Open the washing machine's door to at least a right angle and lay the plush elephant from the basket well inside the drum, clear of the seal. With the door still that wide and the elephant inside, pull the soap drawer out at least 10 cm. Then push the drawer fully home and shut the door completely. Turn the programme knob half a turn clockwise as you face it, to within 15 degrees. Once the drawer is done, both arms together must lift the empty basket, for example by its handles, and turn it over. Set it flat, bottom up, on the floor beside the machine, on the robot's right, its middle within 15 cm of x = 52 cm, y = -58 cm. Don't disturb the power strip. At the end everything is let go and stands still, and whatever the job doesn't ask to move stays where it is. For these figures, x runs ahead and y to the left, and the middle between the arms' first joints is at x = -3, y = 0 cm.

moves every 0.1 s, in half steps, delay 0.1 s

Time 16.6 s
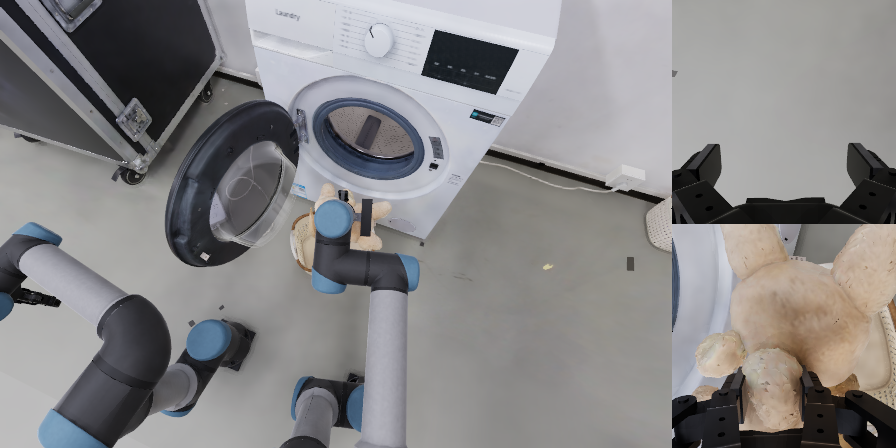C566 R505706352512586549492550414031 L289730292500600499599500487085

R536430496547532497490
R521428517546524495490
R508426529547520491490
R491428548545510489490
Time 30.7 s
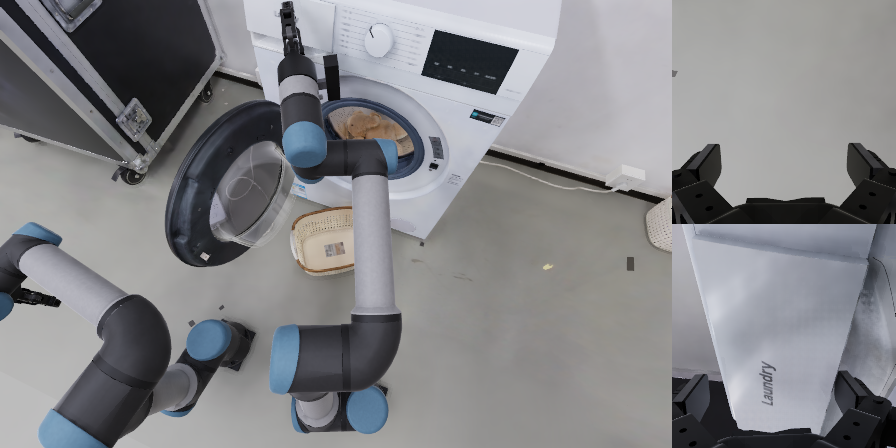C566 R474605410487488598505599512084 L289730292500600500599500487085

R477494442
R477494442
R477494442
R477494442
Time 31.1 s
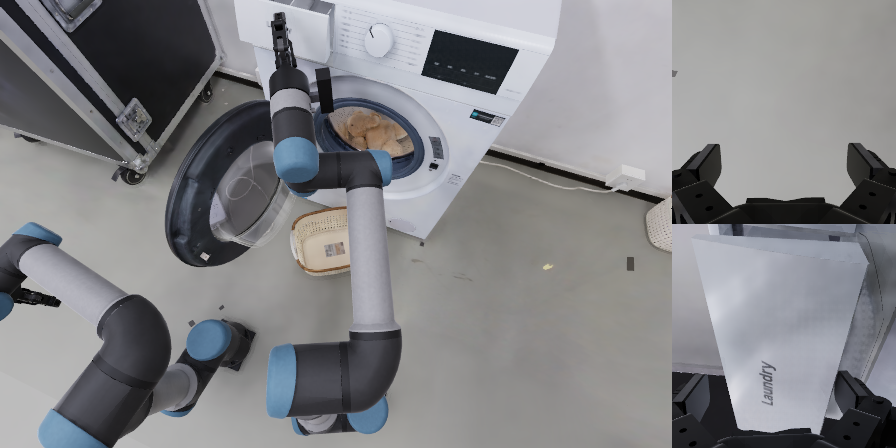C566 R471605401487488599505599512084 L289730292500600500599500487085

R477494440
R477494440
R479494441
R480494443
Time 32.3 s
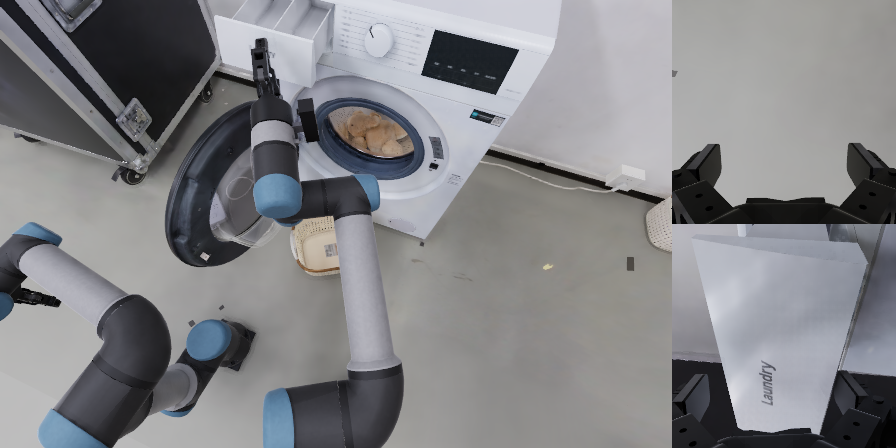C566 R465605385487488598505599513084 L289730292500600500599500487085

R491516476
R486512465
R479500450
R479494450
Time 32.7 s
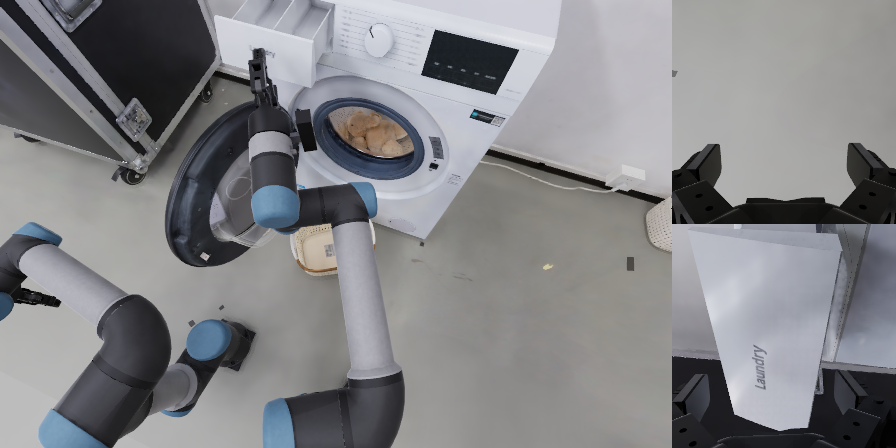C566 R463607380487488598505599513084 L289730292500600500599500487085

R484474459
R490460474
R494460487
R496470493
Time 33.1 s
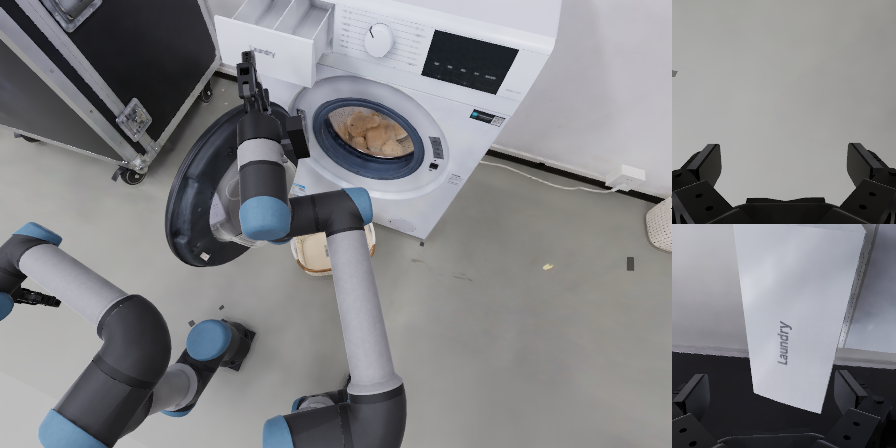C566 R461602374487487598505599513084 L289730292500600500599500487085

R497488497
R498496501
R499504502
hold
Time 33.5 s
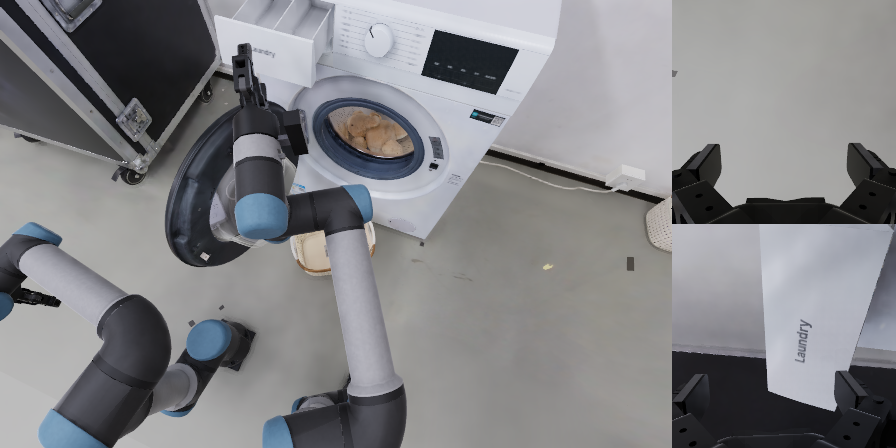C566 R460599373487487598505599513084 L289730292500600500599500487085

R499504502
R499504502
R501504502
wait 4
R502500508
R506500515
R512500534
R517500545
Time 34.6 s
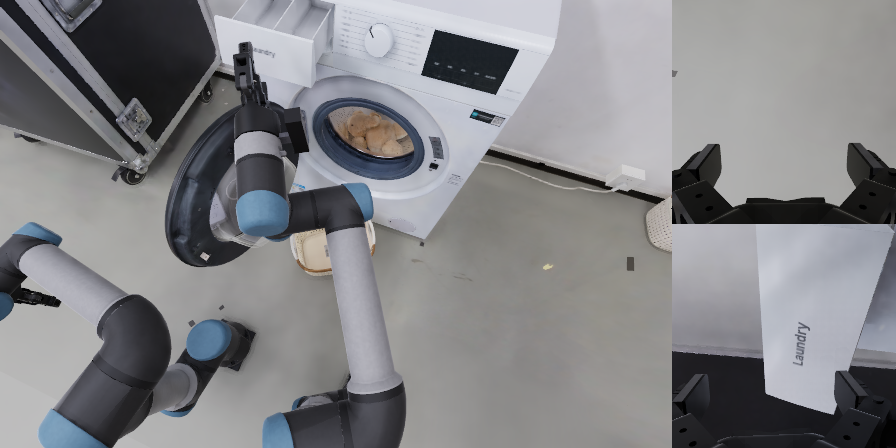C566 R461599375487488598505599513084 L289730292500600500599500487085

R523500558
R526500561
R530500575
R532500584
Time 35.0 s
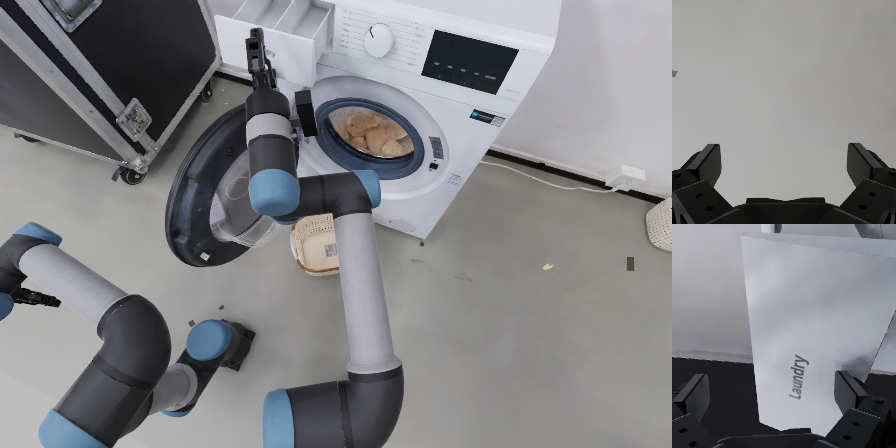C566 R465599385487488598505599513084 L289730292500600500599500487085

R535500592
R535500592
R531500580
R528500569
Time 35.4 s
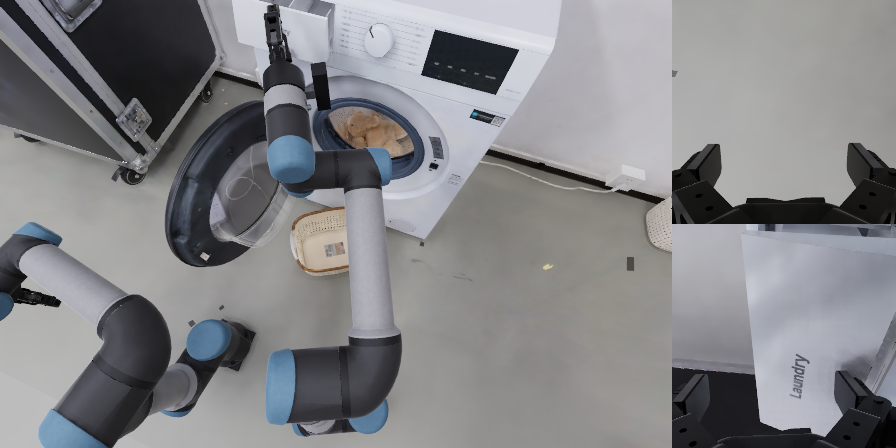C566 R470599401487488598505599513084 L289730292500600500599500487085

R520502548
R515502537
R509502523
R507500519
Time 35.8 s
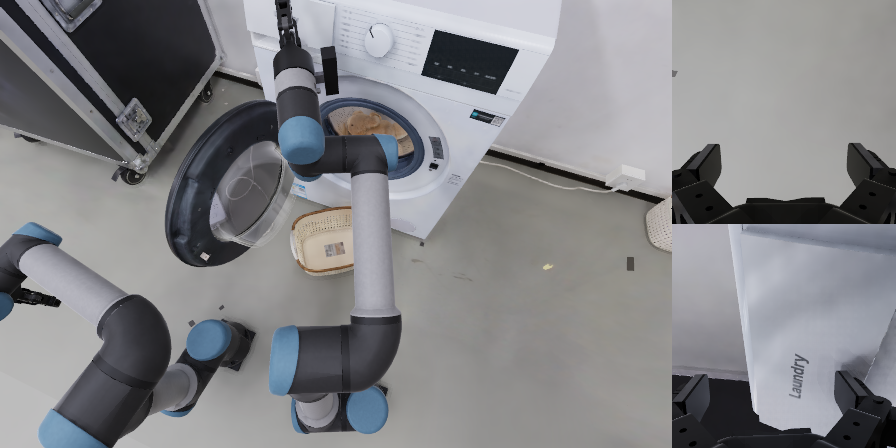C566 R474599409487488598505599513084 L289730292500600500599500487085

R505500509
R504500505
R500502492
R495502481
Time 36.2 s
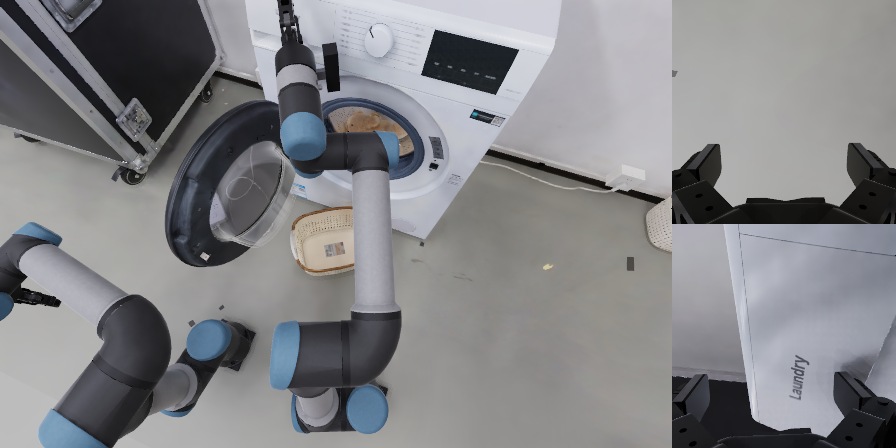C566 R474599410487488598505599513084 L289730292500600500599500487085

R485500456
R476496438
R479496440
R483496455
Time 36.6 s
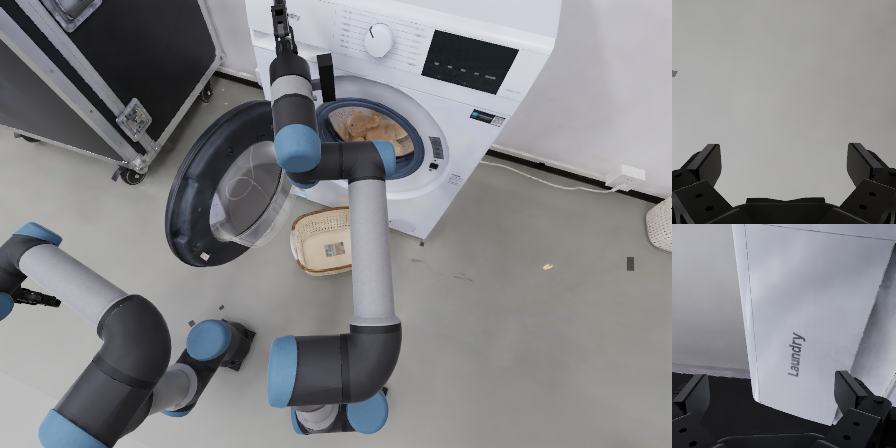C566 R472600403487488598505599513084 L289730292500600500599500487085

R493496477
R497496488
R499496496
R499496496
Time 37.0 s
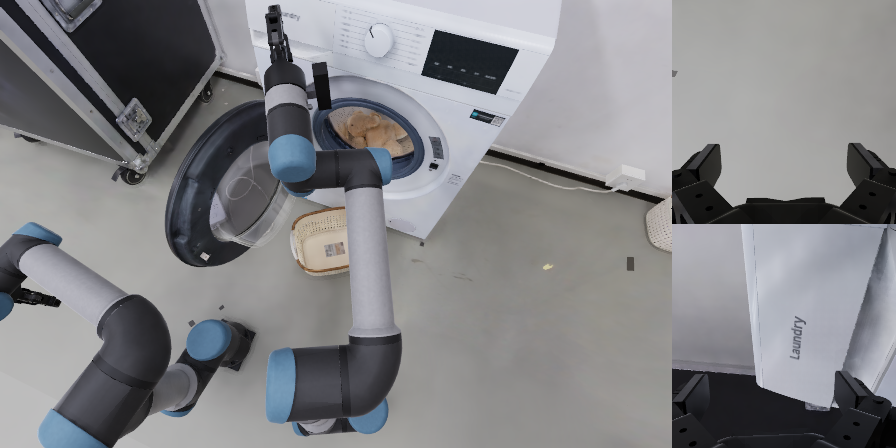C566 R470599399487488598505599513084 L289730292500600500599500487085

R499496496
R499496498
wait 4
R503500489 L505496511501504498500
R507502479499500502500 L510490520501508498500
R518506453497502503500 L522478548504520493500
R525510435495502505500 L530468568504528491500
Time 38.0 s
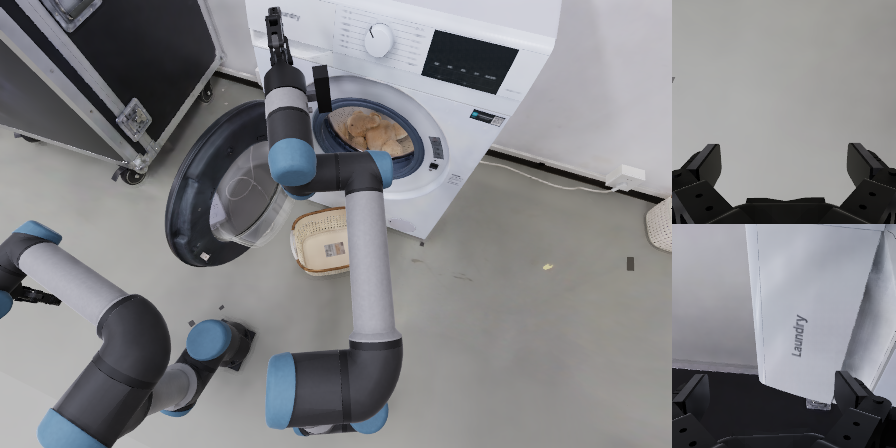C566 R471599397487488598505599513084 L290729294501600500599499484085

R543528411489504512495 L549450598506542486500
R555542403483506520495 L562442613508550485500
R571570405475510528491 L577434624510556483500
R577588412470512534495 L583432624509556481500
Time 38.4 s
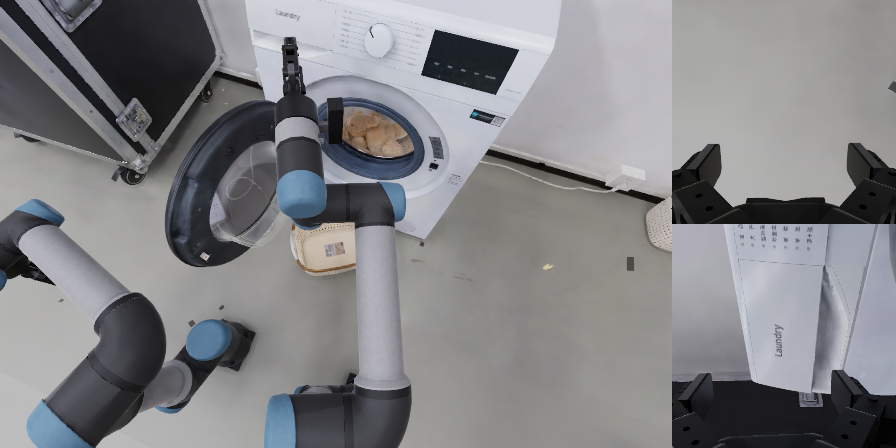C566 R478605381491495599496600504079 L300720311510599503591492459085

R587616425462514540491 L592428617509558479500
R591628434457516546495 L598428611509558479500
R596638441454518551491 L608426600509556481500
R596640441454518551500 L614426594509554481500
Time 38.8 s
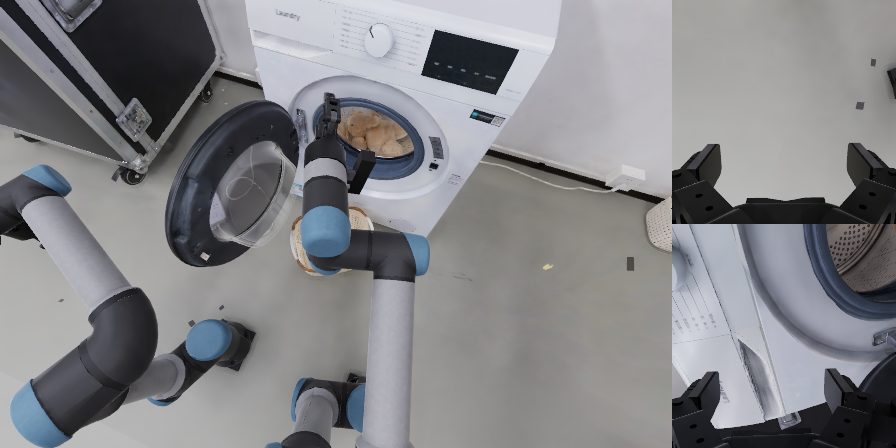C566 R494626367498518598470594482070 L317707331524597502569484429085

R596640441452518551491 L621424582509554479500
R594640442452516551500 L623424575508556477500
R594640442454518551492 L628422563508556477500
R594642442454518551500 L632420556510554476500
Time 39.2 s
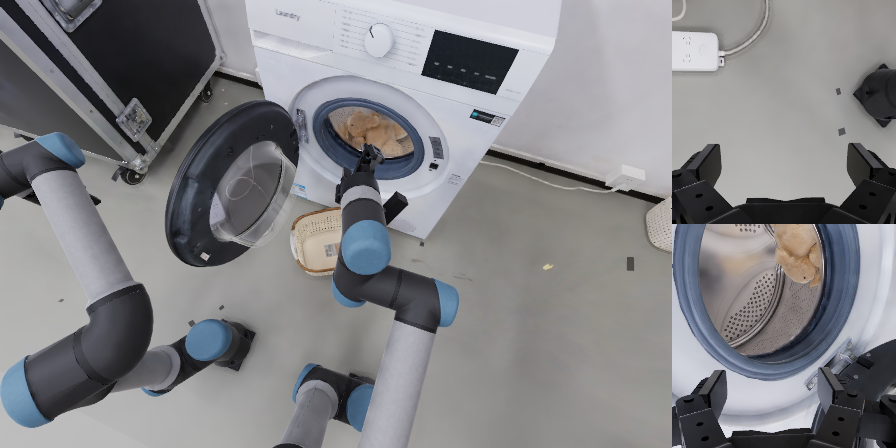C566 R511651357498546589440571462061 L338694345537593496538481410085

R594640442454518549492 L637420542510554476500
R593638440454518551495 L638418533508554477500
R591638441454518551491 L639418521508554477500
R591640441454518551495 L641416512507552475500
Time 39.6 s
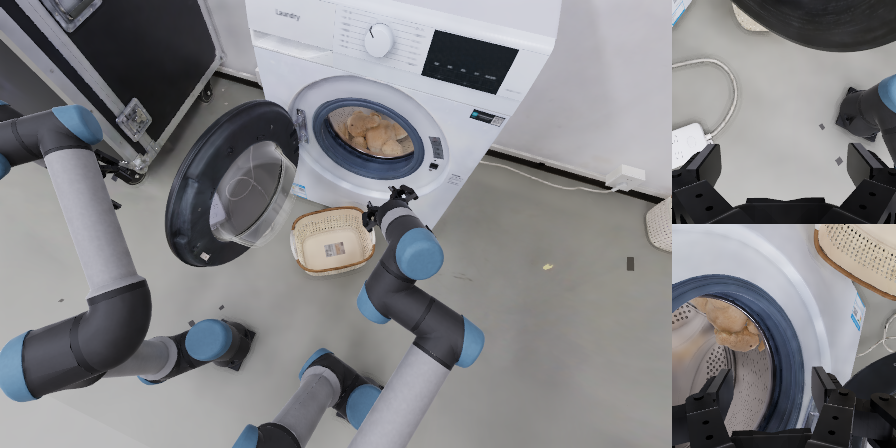C566 R527676346489568572418535454053 L363679352547587486503483402085

R591640441454516551491 L641416499507550473500
R593640440454516551495 L641416491507550473500
R593640440454518551491 L636416480507550473500
R592638443452518551495 L630418473507550473500
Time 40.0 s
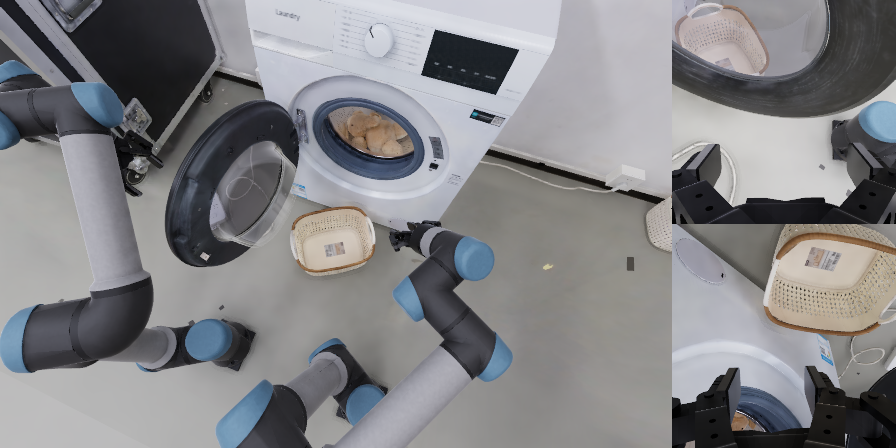C566 R544701335472580553409494459044 L389664352555579473469489405085

R590634443454518549494 L610430471504542476500
R588630444455516548500 L592442472503534480500
R576612451463514540500 L561460480502522487500
R563592459468512534500 L540472488504516491500
